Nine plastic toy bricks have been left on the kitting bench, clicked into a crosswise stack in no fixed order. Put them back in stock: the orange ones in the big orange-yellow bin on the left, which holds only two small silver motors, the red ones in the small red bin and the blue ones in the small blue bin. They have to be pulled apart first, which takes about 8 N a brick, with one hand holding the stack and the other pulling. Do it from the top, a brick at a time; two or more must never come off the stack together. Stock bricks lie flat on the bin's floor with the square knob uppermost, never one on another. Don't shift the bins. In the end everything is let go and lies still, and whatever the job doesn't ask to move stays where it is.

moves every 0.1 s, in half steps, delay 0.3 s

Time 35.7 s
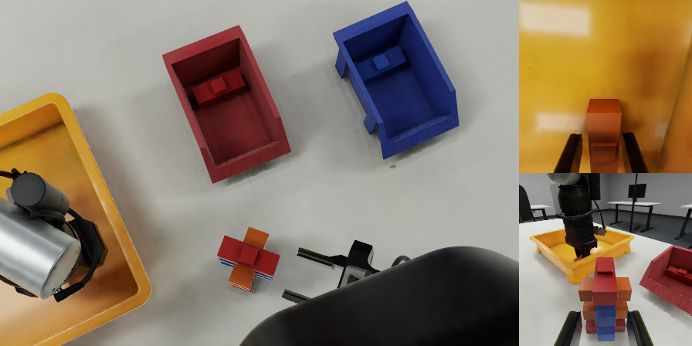C578 R509721267408521534534500594041e612670218 L438746271500600499589501545037e415652218

R494466504489492472500 L524426498520514493500
R488466508484490468500 L552436494538528485500
R476466517486488465500 L563462475546534481500
R467472524487490461500 L567478470549536482500
R462476526490490460500 L573492466551534485500
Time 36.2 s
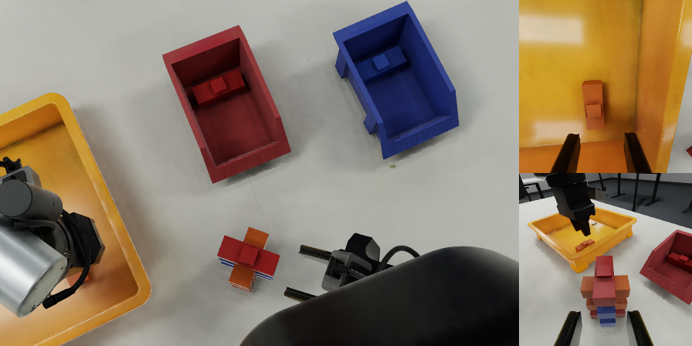C578 R510715267414543528533505594041e620663238 L442729272504599510592492538041e409645213

R463482524490492458500 L576500469553530486500e508528405
R468486516491496456500 L577504467553526490500e527550395
R471488508492498454500 L579504466554524493500
R475490503490500453500 L581506460555520495500
R474488501492500454500 L577510456556514500500
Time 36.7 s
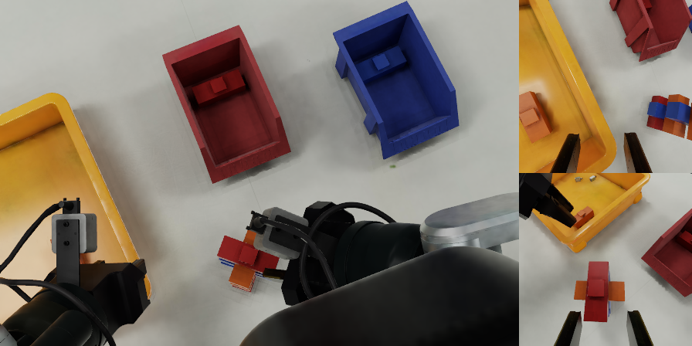C578 R504712272438577515530506595041e605656276 L460724268526581553596471497041e407646190

R475488499491502456500 L576514458552508503500
R475490499490504458500e383490515 L574516464551504507500
R478492500492504465500 L564514479547498507500
R481494499492502471500 L552514494540494507500
R487496501495502479500 L535506505528494504500
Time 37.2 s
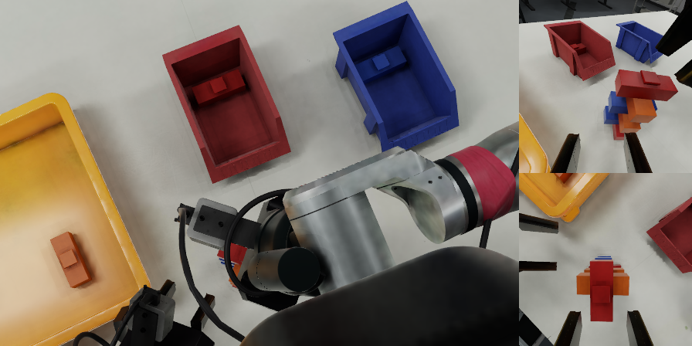C578 R501711271479598505533502594041e575655289 L482724260538543582592484465041e432664160

R489496502499502487500e458464514 L524504505518494503500
R493498502498500493500e479468516 L510502502510498502500
R496498509 L503502499e502500501
R499500504
hold
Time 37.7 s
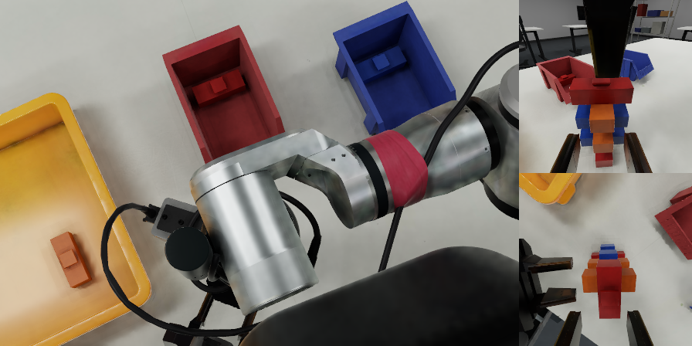C578 R498710270500600499535501594041e558651290 L493725260535519592594500465041e466672152

hold
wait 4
R499522504 L507500520500498500500
R495546507500496500500 L513502539500496500500
R500546500 L514500537
R501532496 L510500525
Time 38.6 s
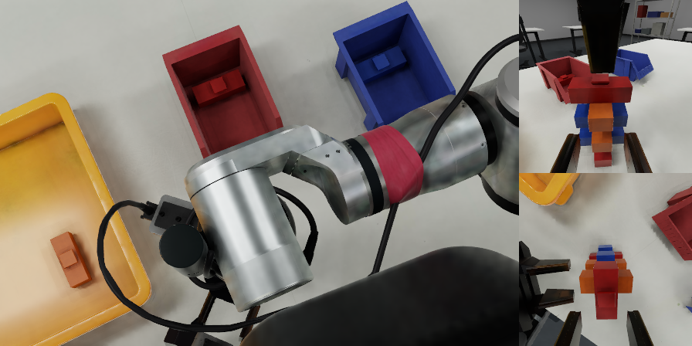C578 R497710271501600500535500594041e558650291 L493726260534519592594500465041e466672153

R501520496e499494504 L505502515
R501512496e498490506 L503500508
R501504503502500501468 L503502503498500499467
R502502501500500500468 L502500501498500499467
R503500499500500500481 L500500500500500500480
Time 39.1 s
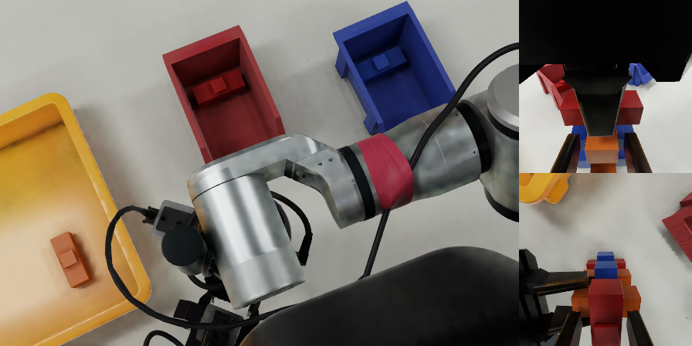C578 R497719271501600499533500594041e557651290 L495726267533519593594500467041e468675157

R501500498500500500484 L500500500500500500484
R501500498500500500484 L500500500500500500484
R501500498500500500484 L500500500500500500484
R501498498
R501496498
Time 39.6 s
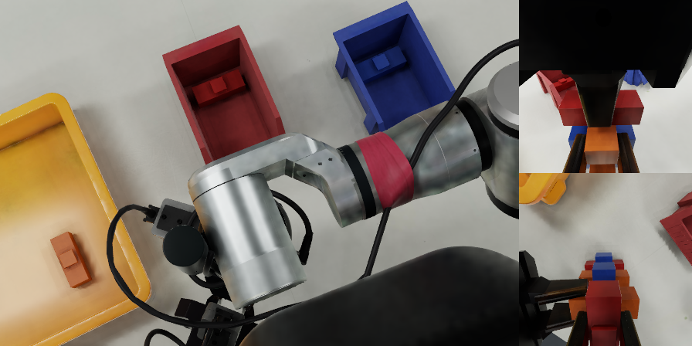C578 R497719272500600500533500594026e557651290 L495726267533519592594500466026e467675157

R500492500
R500488500
R498482499 Le487500501
R498480499 L498504499e487500501
R496480499e496478511 L496508499
R498486499e494478511
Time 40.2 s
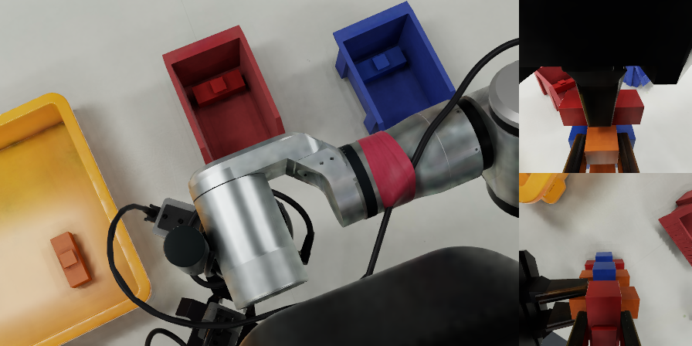C578 R498718272501600500534499594026e558650290 L496725267533518593594500466026e467675157

R499492504
hold
hold
hold
hold
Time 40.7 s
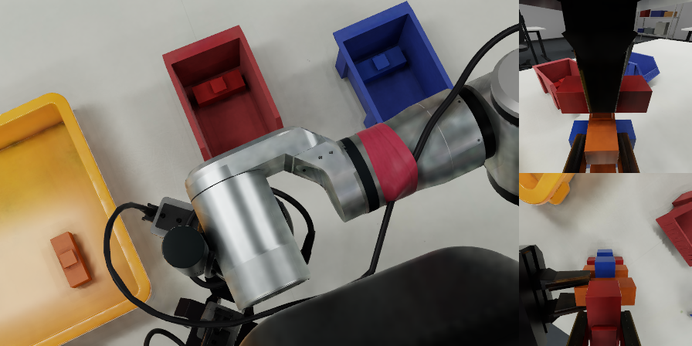C578 R497715271501600500533500594026e557647292 L495726267533519592594500467026e466675158

hold
R497488520502490501490 L500500500500500500517
R493476540506482502490 L500500500500500500517
R486488582511472504490 L500500500500500500512
R481506606516462504490
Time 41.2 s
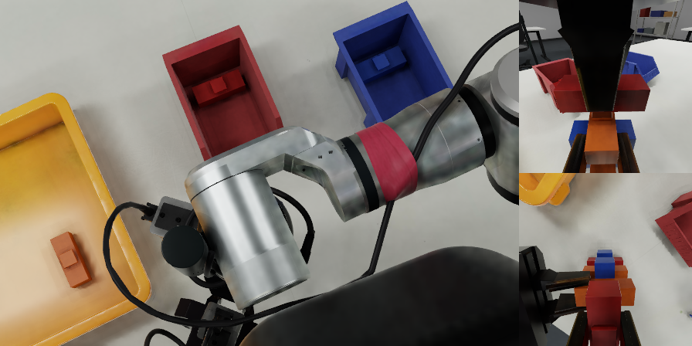C578 R497714272501600500531500595026e557646292 L495726267533519592594500467027e466675158

R484518620518460503490
R483526618519458501490
R485526618520460499490 L494500483
R484524614520458499490 L486500463
R486522598517466500490e489510494 L485502456
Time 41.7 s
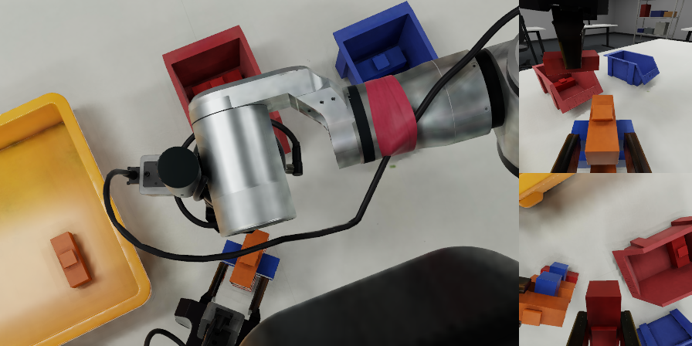C578 R493715296495599511498489599026e558641295 L495726267533519592594500467041e466675157

R491522580513472499490e486516491 L485502460
R491520552509480499490 L491500477
R494514538507488498490 L497502492
R498510516503494499490 Le489500500
R500502504 Le489500500
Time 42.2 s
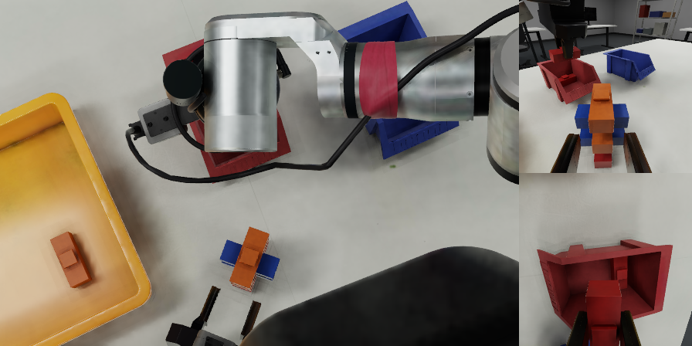C578 R489720322490597524465474590026e555641295 L493726259533519592594500466041e465672153

hold
hold
hold
hold
hold
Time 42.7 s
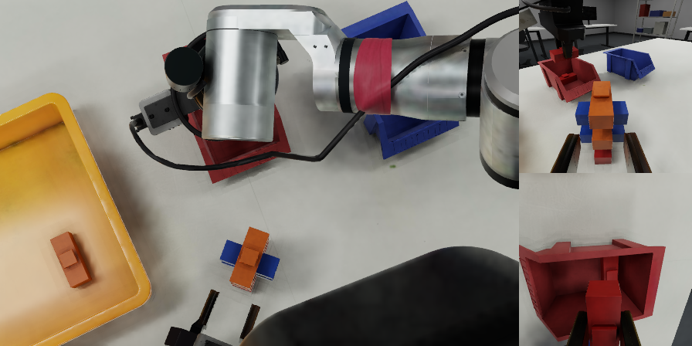C578 R489722325489596526461472588026e554641294 L493726259533519592594500466041e464672152

hold
hold
R500526500
R501552498
R504574495
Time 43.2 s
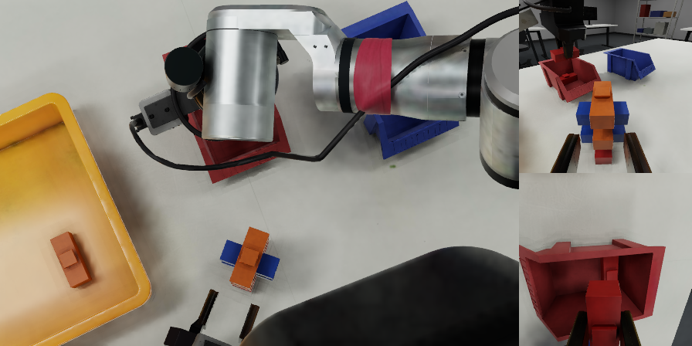C578 R489722325489596526461472588026e554642294 L493726259533519592594500467041e464672152

R501578496
R503568497
R503556497
R503538499
R501526496
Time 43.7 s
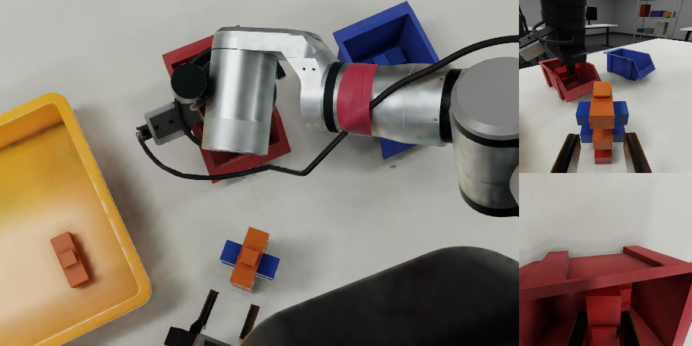C578 R488736325489596526462472588026e550648289 L493726259533519592594500467041e464672152

R501514498
R501510496
R503506499500500500514
R503504499500500500507
hold
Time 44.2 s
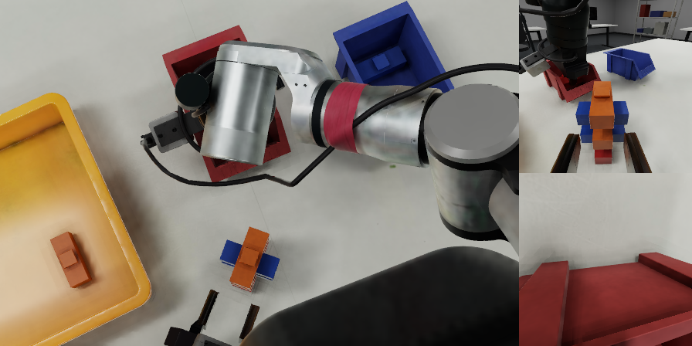C578 R488743325489596526462472588026e546652285 L493726259533519592594500467041e464672152

hold
hold
hold
hold
hold
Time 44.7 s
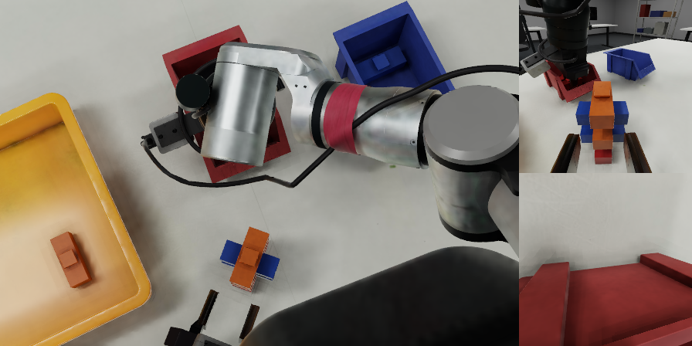C578 R488744325489596526462472588033e547651286 L493726259533519592594500467041e464672152

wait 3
R499482502
R499462504
R498432506 L498494499493500502500
R497412503 L496488499486500503500
R511414483502506516510 L499476497477504504500
R524422460503514531509 L499472497471504504500
R549458439501516541505 L499460508466508506500
R552486426503518548500 L499456513459510508500
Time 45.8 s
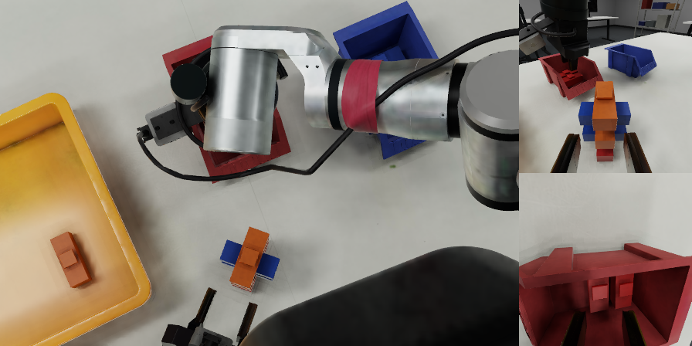C578 R489730324487596526464471589035e555647291 L492725259532528590594498467041e458670153

R559514418499518549500e643558450 L500458528457512511500
R554524420496516550500e636566423 L500466539455510513500
R559528424492518550500 L500474545455508517500
R557524423491516552500 L500480545456508520500
R559522418489514551500 L509482538455504523500
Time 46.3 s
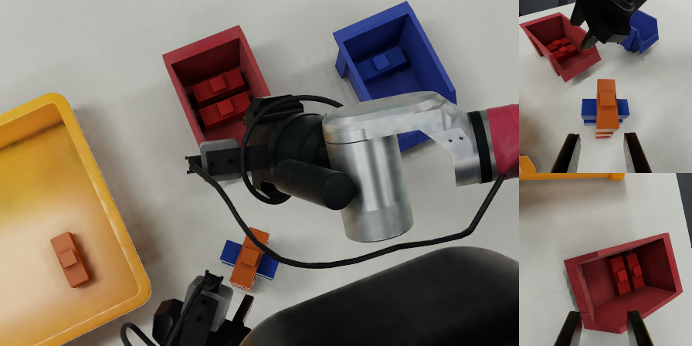C578 R499723307453582533493460591041e589651288 L491718262533564570593490464041e429667170

R559524411485512552500 L512484530456500526500e555524647
R544524408482510553500 L524484522457500524500e569512640
R534530406480510552500 L527486519457500524500
R505526425480510548500 L527488519464500521500
R486522446481512544500 L525492518469500518500
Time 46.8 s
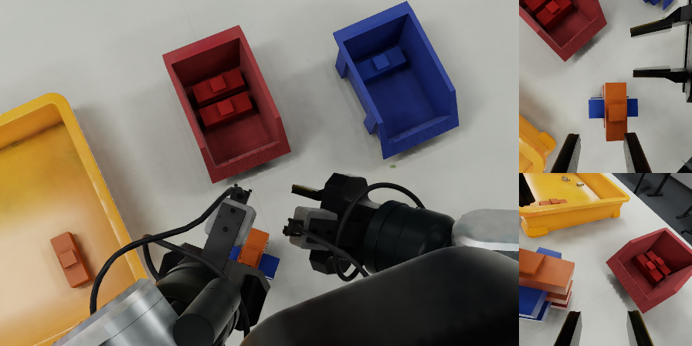C578 R511727285421552533521473594041e614664254 L491716268517594531594494466041e430671209

R476510467486508536500 L518496513476500512500e527462575
R481510482491506524500 L515496510485500507500e508458559
R491504496496504509500 L501498509495500507500
R497502503 L501498503
hold
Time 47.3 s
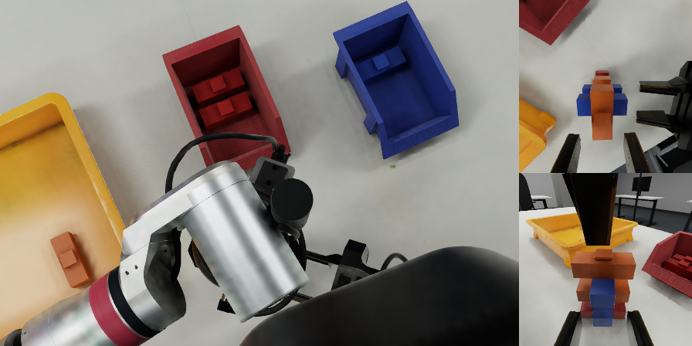C578 R509731268408522532532498595041e606674219 L497714271501600501594499467041e444667233

hold
hold
R485502507 L503520499
R472502513 L505540498
R467498513 L502546494
R475498510 L501538496e485486507
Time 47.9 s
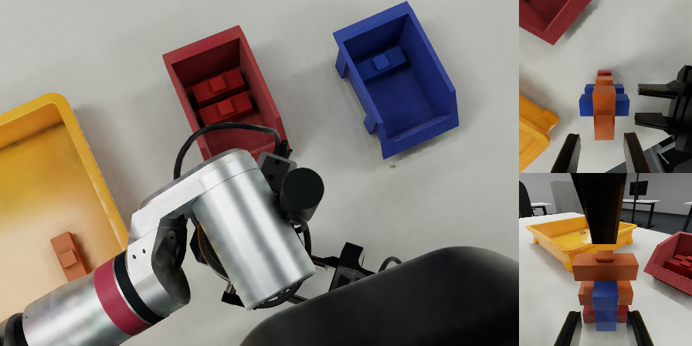C578 R508732268408520533533500594041e604675218 L497715272499600500594501467041e444665236

R483498506 L501528496e481476516
R488500504 L495516502
R490502503 L499508502
R493500502 L500506500
R495500502502500501468 L500504500501500498468e493488508
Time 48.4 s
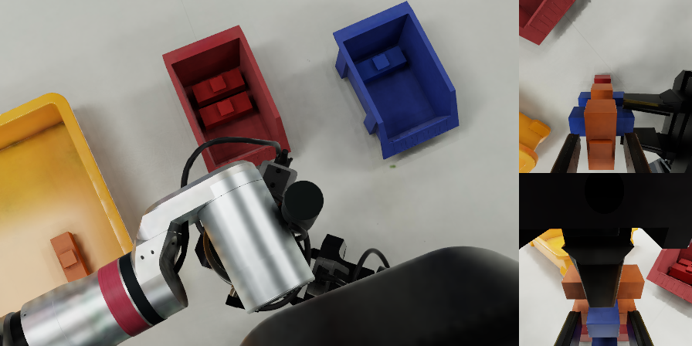C578 R502732270408520533534500594041e601677220 L497724271499600500594501467041e443663237

R497500501502500501468 L500502500501500498468e493488508
R499500502500500500481 L499498504500502500481
R499500502500500500484 L499500502500500500484
R499500502500500500484 L499500502500500500484
R499500502500500500484 L500500500500500500484
